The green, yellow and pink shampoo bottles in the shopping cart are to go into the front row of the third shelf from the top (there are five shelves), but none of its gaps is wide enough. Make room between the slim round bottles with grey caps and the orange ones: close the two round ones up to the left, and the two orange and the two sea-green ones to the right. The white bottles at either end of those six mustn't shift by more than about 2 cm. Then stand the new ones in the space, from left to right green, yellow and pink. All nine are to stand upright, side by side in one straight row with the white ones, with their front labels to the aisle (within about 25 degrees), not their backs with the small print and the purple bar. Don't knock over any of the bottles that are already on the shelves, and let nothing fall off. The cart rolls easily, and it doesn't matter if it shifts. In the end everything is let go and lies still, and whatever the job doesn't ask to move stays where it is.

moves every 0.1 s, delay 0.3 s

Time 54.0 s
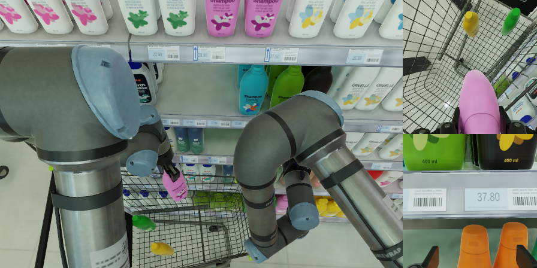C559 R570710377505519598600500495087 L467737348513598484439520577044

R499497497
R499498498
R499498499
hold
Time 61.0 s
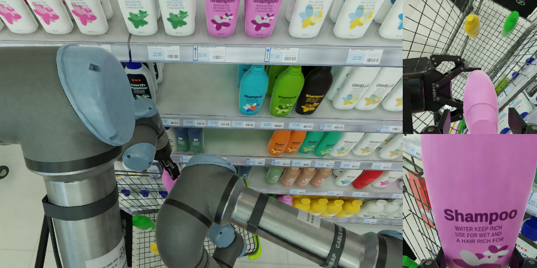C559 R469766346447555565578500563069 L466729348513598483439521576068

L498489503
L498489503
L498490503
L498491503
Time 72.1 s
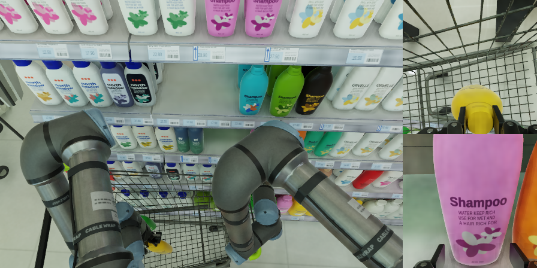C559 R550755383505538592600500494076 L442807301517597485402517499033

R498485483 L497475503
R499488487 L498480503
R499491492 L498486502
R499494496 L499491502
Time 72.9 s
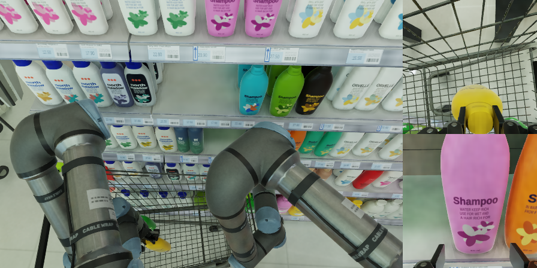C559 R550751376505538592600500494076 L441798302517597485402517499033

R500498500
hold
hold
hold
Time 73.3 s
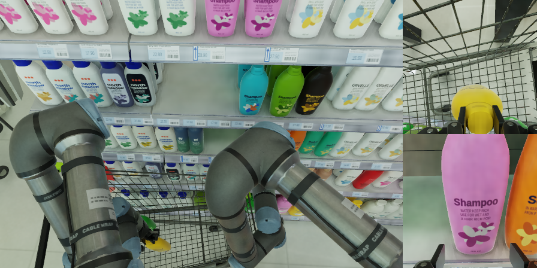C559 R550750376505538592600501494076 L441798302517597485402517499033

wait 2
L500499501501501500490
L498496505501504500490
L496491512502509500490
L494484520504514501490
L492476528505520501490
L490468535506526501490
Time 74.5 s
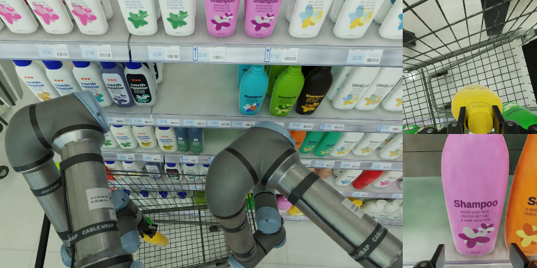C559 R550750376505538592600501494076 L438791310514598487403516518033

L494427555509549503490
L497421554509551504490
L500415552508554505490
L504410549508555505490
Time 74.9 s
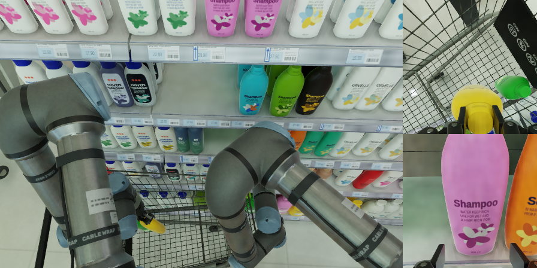C559 R550750376505538592600501494076 L436778323507599490415512551033

L507406544507556506490
L510403539507557507490
L513402532506557507490
L515402526505556508490
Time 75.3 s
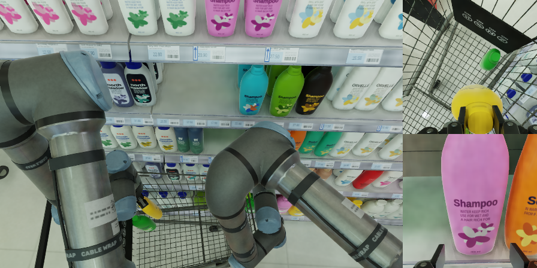C559 R550750376505538592600501494076 L435757335500600495445504584033

L516404520505554508490
L517407514504552509490
L517412508504549509490
L517418504503546509490
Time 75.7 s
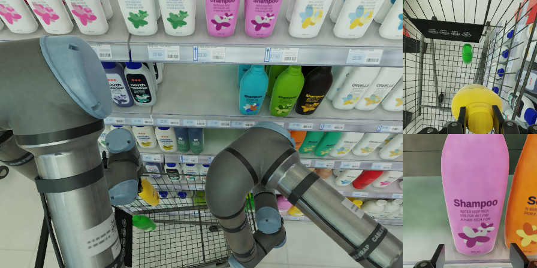C559 R550750376505538592600501494076 L438734343493600502490498599033

L516425500502543508490
L515433497502539508490
L513441495501534507490
L512451494501528506490
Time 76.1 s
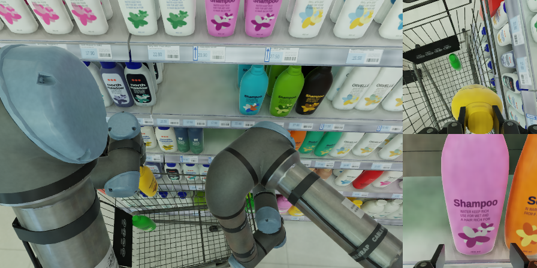C559 R550750376505538592600501494076 L442713345488599509530495595033

L509461494501523505490
L507472495501516504490
L504482497501510503490
L503490498500506502490
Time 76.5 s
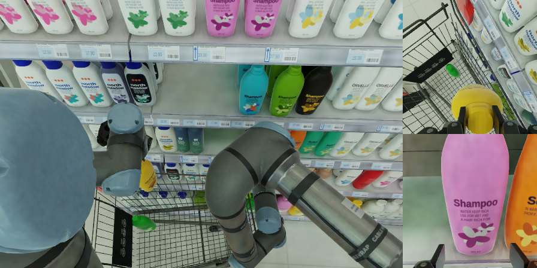C559 R550750376505538592600501494076 L446699344485598513556497582033

L502495499500503501490
L501497500
hold
hold
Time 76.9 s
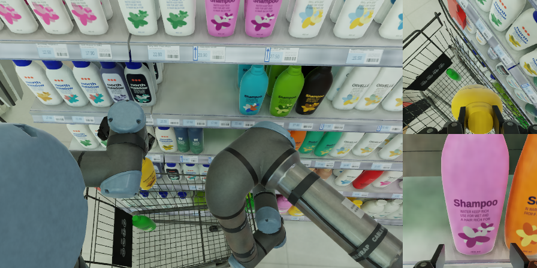C559 R550750376505538592600501494076 L446695343485598515562498579033

hold
hold
R477499499500494501500
R418494491500479501500
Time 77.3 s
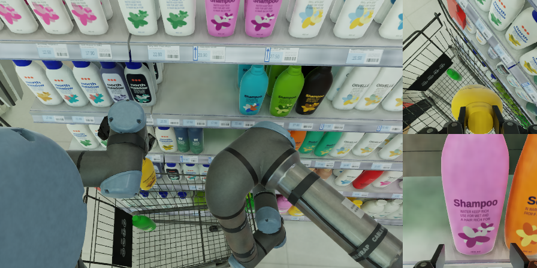C559 R549750376504538592600501496076 L446695343485598515562498578033

R340487470500458501500
R350487471500460501500
R381488474500468501500
R345482446501457501500
R380485454501467501500
R405487461501474500500
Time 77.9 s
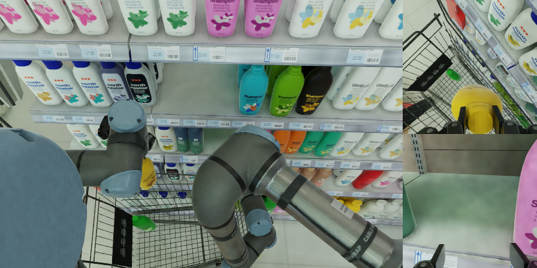C559 R516748370476538589597502525076 L446695343485598515562498578033

R371480430502462501500
R399484442502470501500
R373478414503460501500
R403482431503469501500
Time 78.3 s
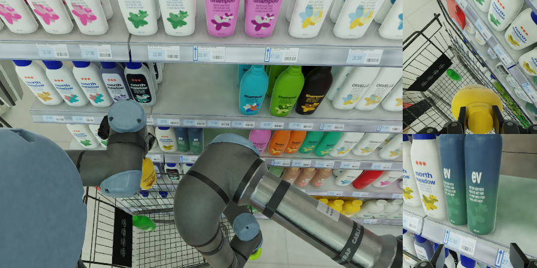C559 R492745361456538581588502547076 L446695343485598515562498578033

R413482432503471501500
R442487452502480501500
R463491468502487501500
R479494482501493501500
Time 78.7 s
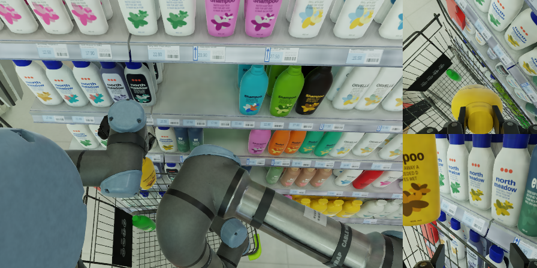C559 R465741343434536566571501570076 L446695343485598515562498578033

R489496491501497501500
R494497496
R497498498
R498498500
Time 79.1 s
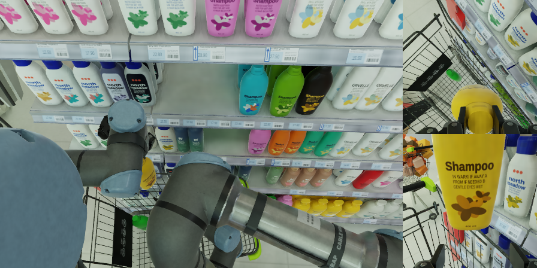C559 R457739336427535559563500577076 L446695343485598515562498578033

hold
hold
hold
hold
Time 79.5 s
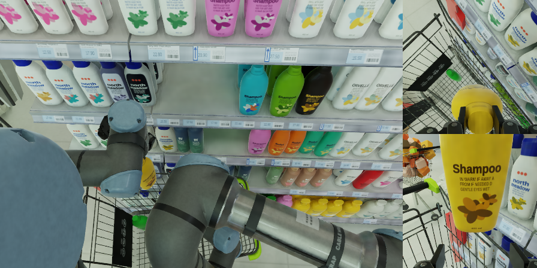C559 R456739335427534559563500578076 L446695343485598515562498578033

hold
R497501504500500500512
R493501507500499500512
R489501510500499500512
R486501511500499500512
R484501512
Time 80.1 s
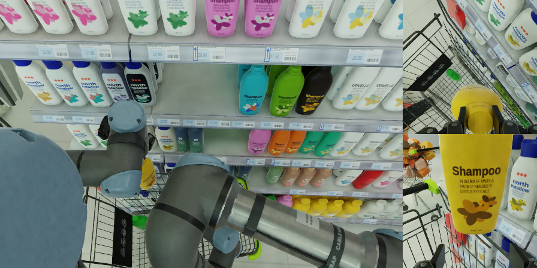C559 R455739336427534559563500578076 L446695343485598515562498578033

R484501512
R483499513
R484498512
R484495512
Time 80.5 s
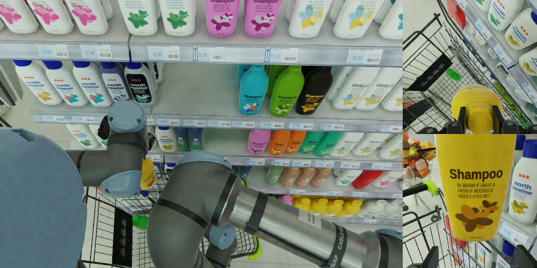C559 R452739339427534559563500578087 L446695343485598515562498578033

R485493511
R485490511
R486489511
R486488510
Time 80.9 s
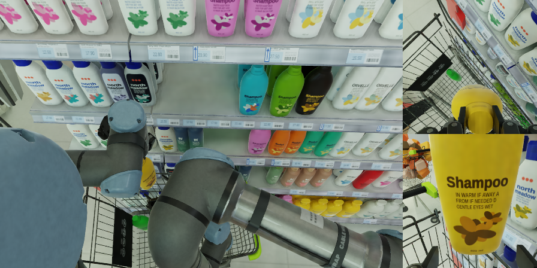C559 R448738342427534559563500578087 L446695343485598515562498578033

R487489510
R489491508
R492493506500500501460
R494495504500500501460
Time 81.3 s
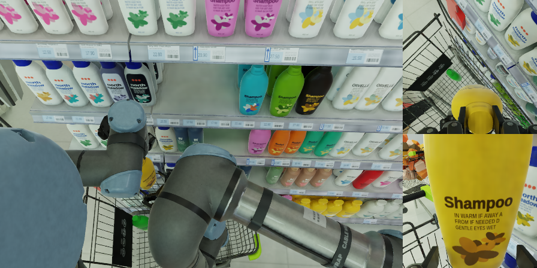C559 R445735344427534559563500578087 L446695343485598515562498578033

R496497502500500501460
R498499501
R499500500500500500460
R499500500500500500460
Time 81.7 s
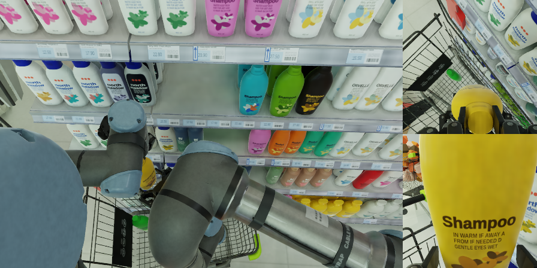C559 R443733346426533559563501578075 L446695343485598515562498578033

R500500500500500500460 L500500500500500500524
R500500500500500500460 L500500500500500500524
L501496499500500500524
L501493499500500500524
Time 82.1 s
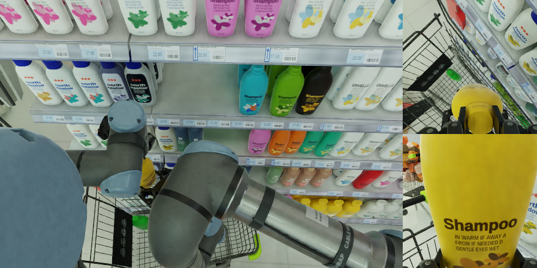C559 R443733346426533559563501578070 L446695343484598515562498578033

L502491498500500500520
L502490499500500500506
L502489499
L502489499
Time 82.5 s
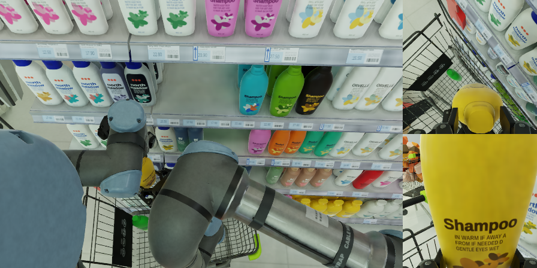C559 R443733346426533559563501578070 L446694343484598515562498578057

L502490499
L502491500
L501492500
L501492500
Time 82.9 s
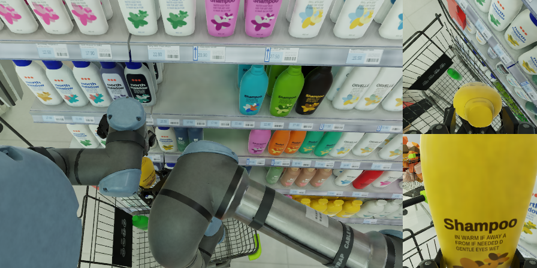C559 R443733346426533559563501578070 L447692342485598514562498578056

L501493500
L501493500
L501494500
L501495500
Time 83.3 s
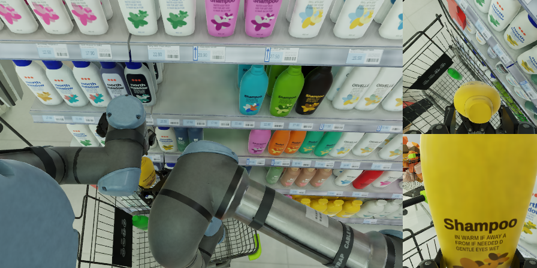C559 R443733346426533559563501578070 L447690342485598514562498578056

L501495500
L501495500
L501495500
L501495500
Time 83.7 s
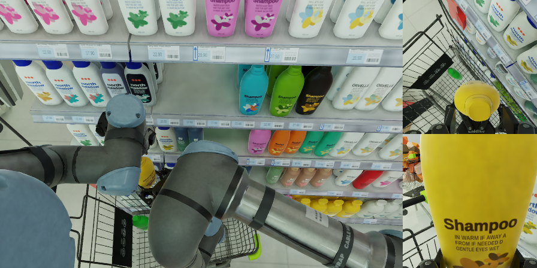C559 R443733346426533559563501578070 L447689342485598514562498578056

L501495500
L500495500
L500495500
L500495500
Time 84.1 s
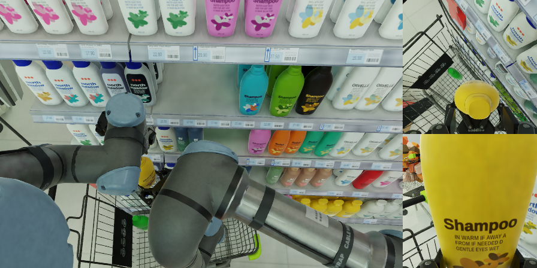C559 R443733346426533559563501578070 L448688342485598514562498578056

L501495500
L501496501
L501497501
L500498501
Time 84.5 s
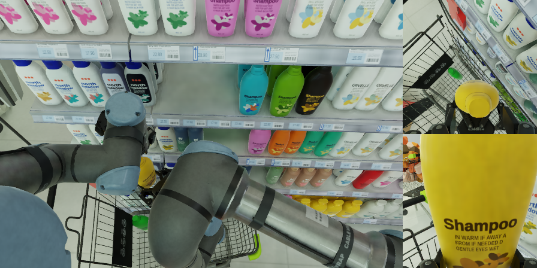C559 R443733346426533559563501578070 L448687341485598514562498578056

hold
hold
R508504506499503499490
R531512521497511499490
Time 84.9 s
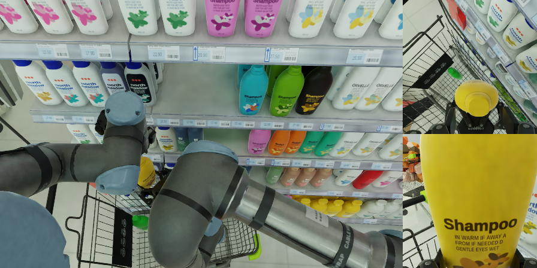C559 R443733346426533559563501578070 L448687342485598515562498578056

R566524541495524498490
R607535560493538498490
R596532551494533498490
R626535556495542498490
R597525539497531498490
R626526541498539498490
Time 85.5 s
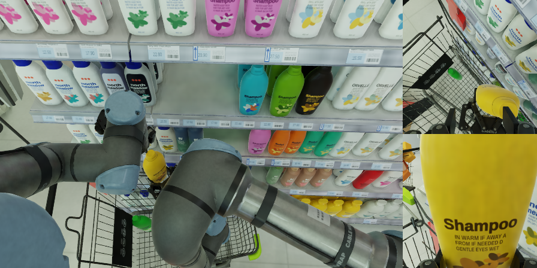C559 R459739356440537571577503563070 L448686342484598515562498578056

R598519529499530498490
R623519528500537499490
R635516523502540499490
R611512516502533499490
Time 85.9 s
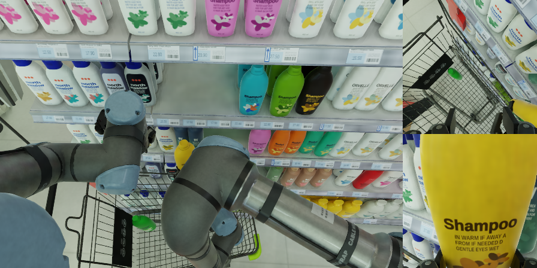C559 R485745367464539585592503538070 L448686342484598515562498578056

R609509510503532499490
R585505505503525499490
R561503502502518499490
R539502500501511499490
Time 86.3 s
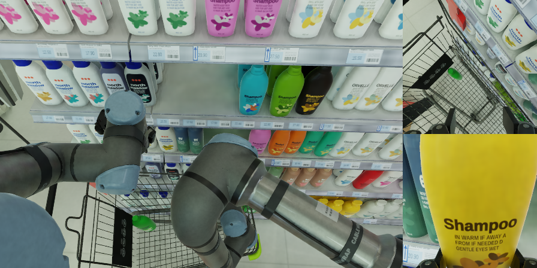C559 R513748372490539592600502510070 L448686342484598515562498578056

R522502500501506499490
R512502499500503499490
R506502499
R504501499
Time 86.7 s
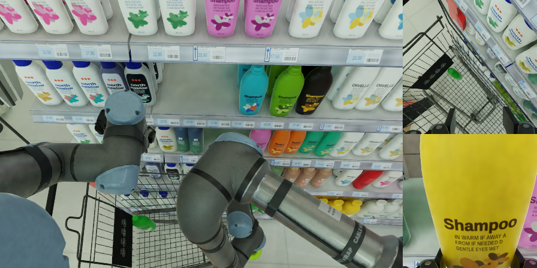C559 R527749373504537593600502496070 L448686342484598515562498578056

R502501499
R501501500
hold
hold
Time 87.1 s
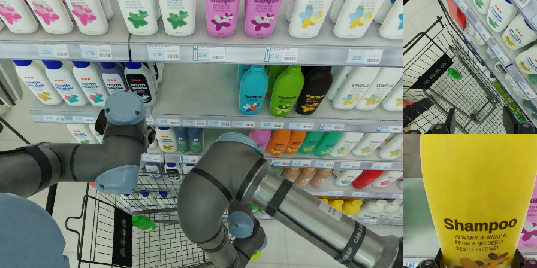C559 R528749373505537593600501494070 L448686342484598515562498578056

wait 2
L500503501
L498513504499498500500
L496529508497496501500
L493549513495493501500
L491569516494490502500
L488589515492487502500
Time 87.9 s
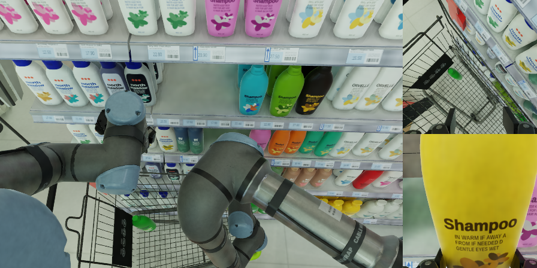C559 R528749373505537593600501494070 L447689342484598513561499579056

L486607511491485503500
L484622503490484503500
L484632493489483504500
L487604491491487503500
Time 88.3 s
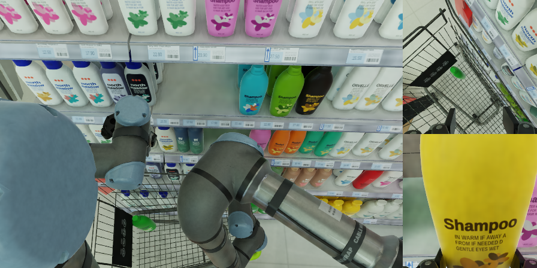C559 R528749373505537593600501494070 L445705346482598507555504584056

L487606482491487504500
L488605474492488504500
L488607466492488504500
L489603462492488504500
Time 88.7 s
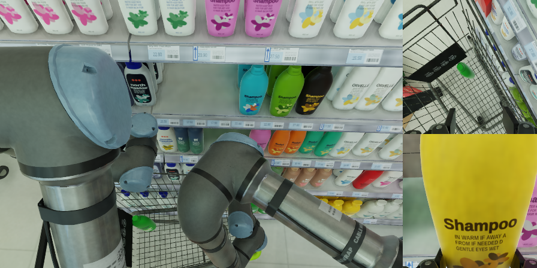C559 R528749373505537593600501494070 L442734345479598496544513589056

L490590462493490504500
L492568468495492503500
L495545478497495502500
L497526487498497501500
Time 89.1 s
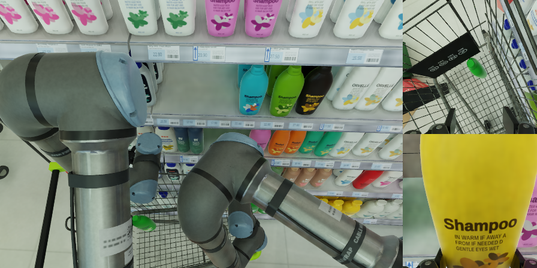C559 R528749373505537593600501494070 L439759337477596487534520592056

L498513493
L499506497
L499503499
hold
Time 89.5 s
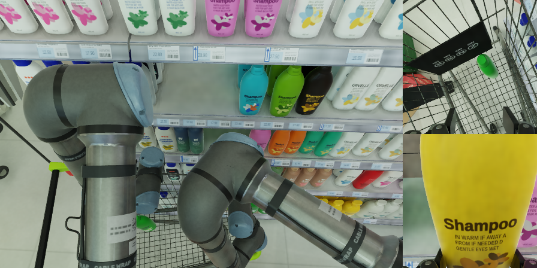C559 R528749373505537593600501494070 L438769332476596484530523592056

hold
hold
hold
L498506503502499501500
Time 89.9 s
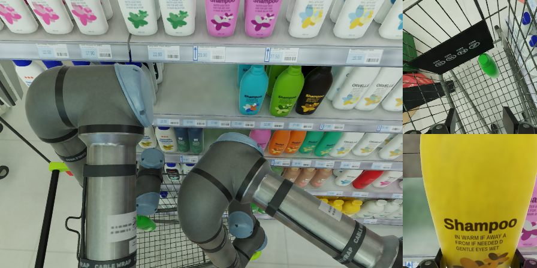C559 R528749373505537593600501494070 L438770331476596483530524592056

L493524509504495503500
L486550516508491504500
L478578520513486506500
L471602518516482508500
L467616510519479509500
L467618498519478509500
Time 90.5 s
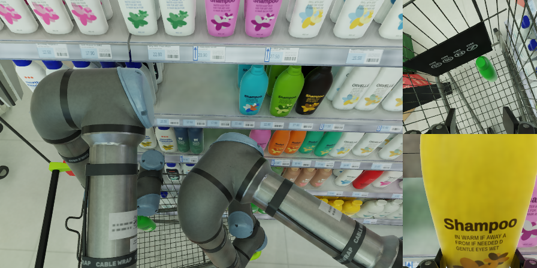C559 R528749373505537593600501494070 L436777334474596486525520595056

L470607488518480508500
L477584484514484506500
L485556486510489504500
L492533490506494502500
